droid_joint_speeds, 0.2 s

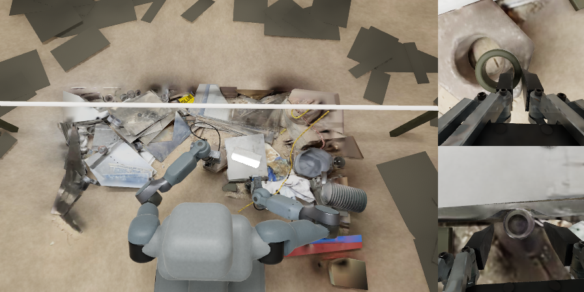R joints -43 34 -52 96 82 -7 36, 321 -254 40, 42 5 -91, 10 -100 -1, 64. L joints 32 -75 21 -75 46 30 80, 426 13 120, -3 -15 -99, -98 18 0, 10. Camera 62 -46 1572, 32 1 -95, 1 -100 -1

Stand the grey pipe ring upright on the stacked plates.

[0.00, 0.02, 0.00, -0.04, 0.00, 0.00, -0.01, 0.38, -0.24, -0.11, 0.13, 0.36, -0.21, -0.06, -0.13, 1.00]
